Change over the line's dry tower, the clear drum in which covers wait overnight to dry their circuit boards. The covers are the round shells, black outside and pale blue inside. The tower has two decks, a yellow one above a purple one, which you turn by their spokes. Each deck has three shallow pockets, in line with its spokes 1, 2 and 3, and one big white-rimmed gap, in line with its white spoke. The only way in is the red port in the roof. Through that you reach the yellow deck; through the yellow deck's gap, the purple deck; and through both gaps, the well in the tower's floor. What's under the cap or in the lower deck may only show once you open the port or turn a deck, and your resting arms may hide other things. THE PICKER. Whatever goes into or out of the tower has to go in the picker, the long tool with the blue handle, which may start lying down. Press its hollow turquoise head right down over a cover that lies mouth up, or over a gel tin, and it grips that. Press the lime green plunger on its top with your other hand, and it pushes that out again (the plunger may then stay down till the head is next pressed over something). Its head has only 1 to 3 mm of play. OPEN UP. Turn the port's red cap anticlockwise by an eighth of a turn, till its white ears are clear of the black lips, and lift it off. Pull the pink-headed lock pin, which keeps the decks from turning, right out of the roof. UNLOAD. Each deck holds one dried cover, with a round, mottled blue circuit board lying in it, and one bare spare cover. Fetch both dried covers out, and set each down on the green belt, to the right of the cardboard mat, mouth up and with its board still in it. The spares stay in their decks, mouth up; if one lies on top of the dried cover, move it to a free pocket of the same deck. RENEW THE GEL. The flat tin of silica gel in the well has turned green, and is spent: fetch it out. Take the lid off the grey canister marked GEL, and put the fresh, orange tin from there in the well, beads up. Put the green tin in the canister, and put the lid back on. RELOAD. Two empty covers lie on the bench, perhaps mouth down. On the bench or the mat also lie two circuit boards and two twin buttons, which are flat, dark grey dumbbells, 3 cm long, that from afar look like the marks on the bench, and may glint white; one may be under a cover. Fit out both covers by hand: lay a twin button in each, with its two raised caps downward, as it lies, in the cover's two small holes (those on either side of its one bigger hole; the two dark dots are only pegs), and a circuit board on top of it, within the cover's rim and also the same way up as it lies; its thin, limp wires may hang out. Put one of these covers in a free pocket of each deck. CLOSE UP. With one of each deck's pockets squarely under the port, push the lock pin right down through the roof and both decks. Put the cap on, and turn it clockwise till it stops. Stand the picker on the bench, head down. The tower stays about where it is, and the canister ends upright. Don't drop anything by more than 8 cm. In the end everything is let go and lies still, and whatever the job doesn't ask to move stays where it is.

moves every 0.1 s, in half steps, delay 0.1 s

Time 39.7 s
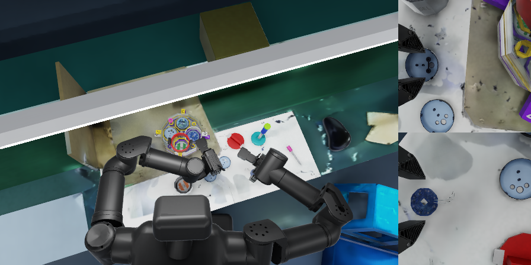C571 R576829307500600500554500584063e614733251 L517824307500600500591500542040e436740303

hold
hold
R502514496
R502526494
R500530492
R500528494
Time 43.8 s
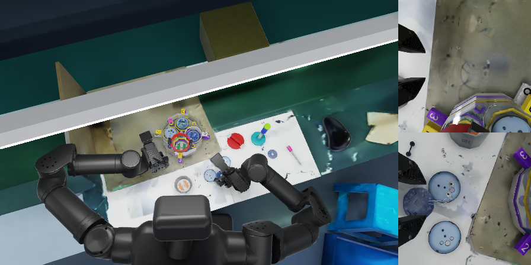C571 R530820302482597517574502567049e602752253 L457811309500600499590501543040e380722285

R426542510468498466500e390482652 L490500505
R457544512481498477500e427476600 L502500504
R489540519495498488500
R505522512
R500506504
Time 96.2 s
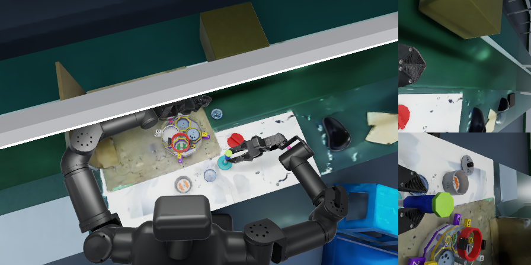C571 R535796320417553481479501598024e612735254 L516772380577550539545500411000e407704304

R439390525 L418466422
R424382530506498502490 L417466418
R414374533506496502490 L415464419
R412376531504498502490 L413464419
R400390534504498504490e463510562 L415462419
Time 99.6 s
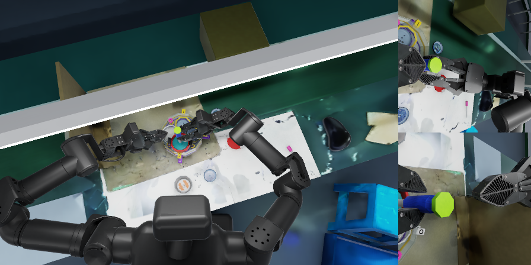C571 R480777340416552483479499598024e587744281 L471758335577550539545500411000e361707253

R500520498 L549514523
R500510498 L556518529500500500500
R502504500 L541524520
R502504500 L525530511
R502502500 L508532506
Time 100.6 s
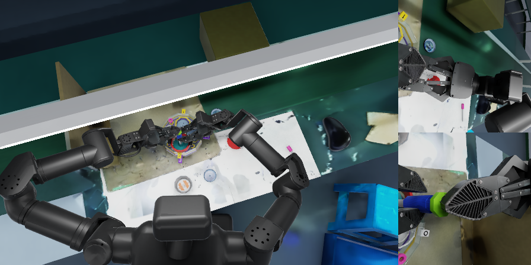C571 R480781340417553482480501598024e586745281 L484764341578549539545500411000e368701270

R498490500 L494498498
R496490500 L494484498
R498490500 L496474498
R500494502 L500468500
L500478500
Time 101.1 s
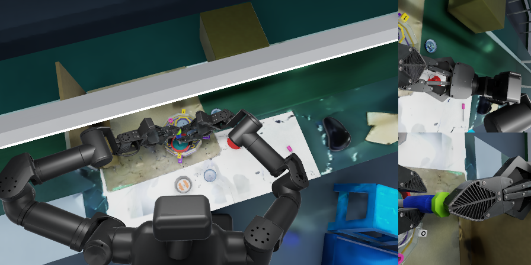C571 R480780340416552482479500598024e586746281 L483761341577550539545500411000e368700269

L502486502
L502494500
L502494500
L502494500
L502494500
L500494500
L500496500
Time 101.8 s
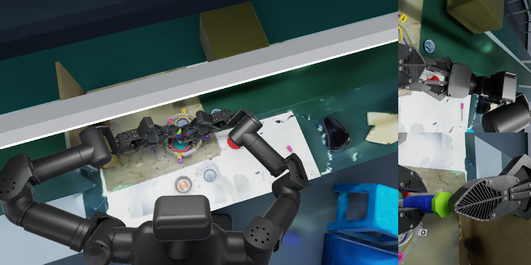C571 R480780340417552482479500598024e586746281 L483759341577550539545500411000e368699268

hold
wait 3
L477492489
L455486476
R500486502 L425502490499508510534
R500472502 L408524505497520518534
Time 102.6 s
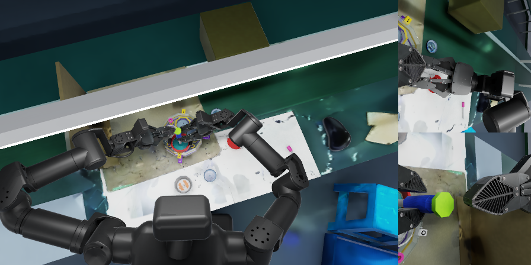C571 R480780340417552482479500598024e586745281 L477758338577551537543500410003e365701263

R500454504502500502490 L406556543497528526528
R502448504 L415584563494534534511
R502442504 L427610560492532534500
R500438504 L435620554494528530500
R500440504 L440632543493526526500
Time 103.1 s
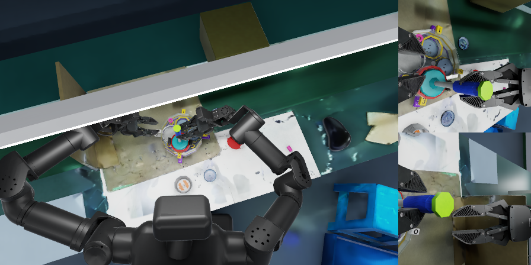C571 R480769339416552482479501598024e587742282 L457775348570570514516504401034e370699271

R502446502 L446632541493526524500
R502468502 L458626530493520522500
R502486502 L469618526495518520500
L493596512495512512500
Re496506500 L510582505496506508500
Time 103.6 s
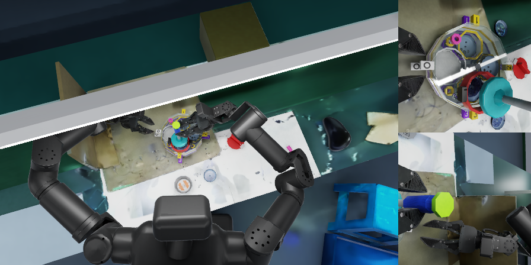C571 R480761339416552482479500598024e588739284 L447804357557582498495501400034e383705289

Re496506500 L522562499
L526550497
L514528497
L506512498
hold
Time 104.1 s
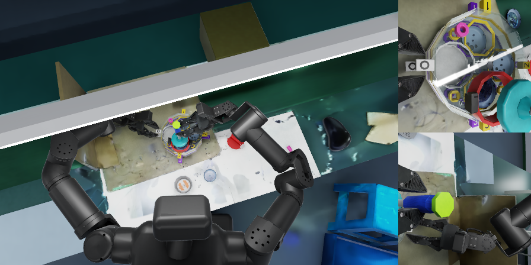C571 R480761340416552483479500598024e587740284 L451816357554584496493500400034e390711295

hold
hold
hold
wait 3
L501496478500484500488
L504494456498470498488
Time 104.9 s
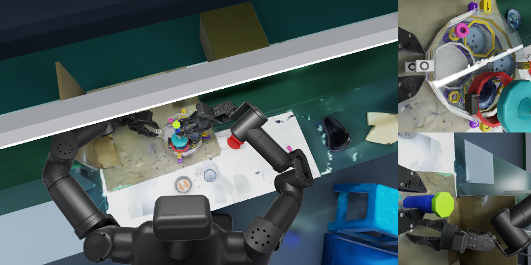C571 R480761340416552483479500598024e587740284 L451816357554584498496500400032e388711294

L506494434496458498491
L514496427498448498500
L524498425498450500500
L530500428496454498500
L535500436496456498500
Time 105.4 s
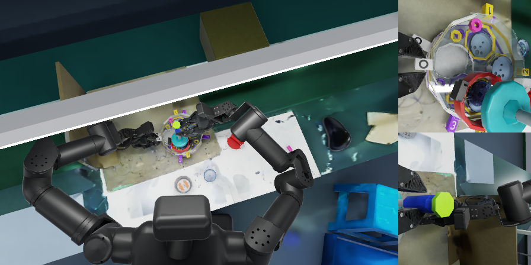C571 R480761340416552483479500598024e587740284 L453816344550584522539501408023e377707283

L537500440498458498500
L541502444498460498500
L543502446496458496500
L547502451496458498500
L551502451498458498500
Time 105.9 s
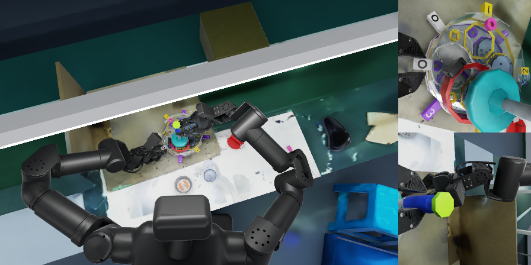C571 R480761340416552483479500598024e587740284 L461816333536584541574501433023e376712281

L560502455498456498500
L564502456496452496500
L572502460498450496500
L576502466498448496500
L569502472498458496500
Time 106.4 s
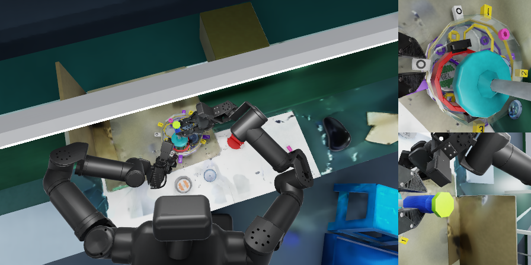C571 R480761340416552483479500598024e587740284 L473816326512583554597502475023e387724291

L555502483498466496500
L526502493498480498500
L508502496
L496502500
Le504490508
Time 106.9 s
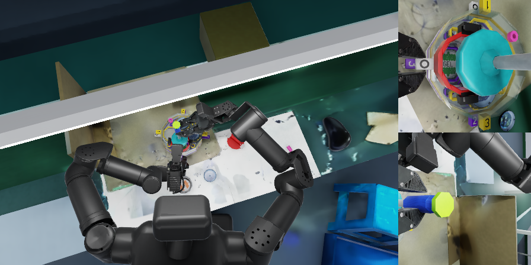C571 R480761340416552483479500598024e587740284 L481816324503584554600500495023e400734297

Le506490508
hold
hold
hold
L501476484500500500511
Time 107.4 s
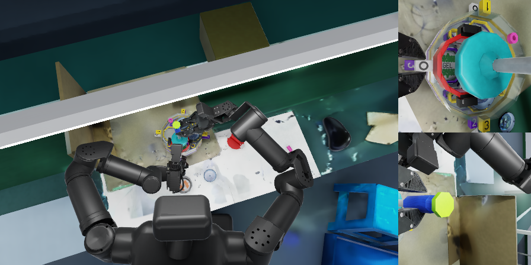C571 R480761340416552483479500598024e587740284 L481816324502584554600500496023e400733297

L498454470500500502511
L498488466502500500509
L498534466e512516501
L493566482e518516503
L497568514
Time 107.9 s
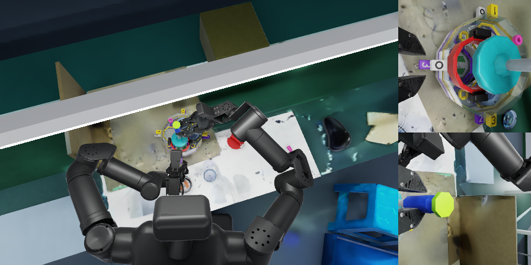C571 R480761340416552483479500598024e587740284 L481814317502583555600500496033e401734297

L496558530
L495550526
L497528516
L496510504e504494504
Le504492506
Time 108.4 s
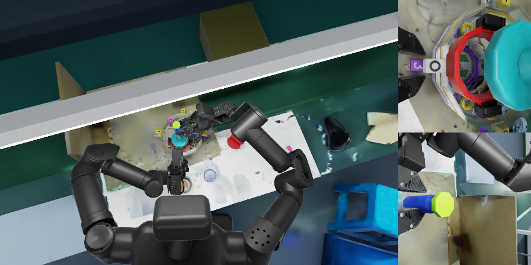C571 R480761340416552483479500598024e587740284 L481827322502584555600500496033e404737298

hold
hold
hold
hold
L476498507500516500488
L455498513500530502488
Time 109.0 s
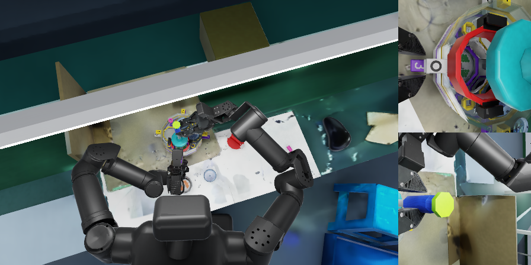C571 R480761340416552483479500598024e587740284 L481827322504584555600500493032e403735298

L429496524502538504491
L429496528502546502500
L424496538502548504500
L426496544504548504500
L431496552504546504500
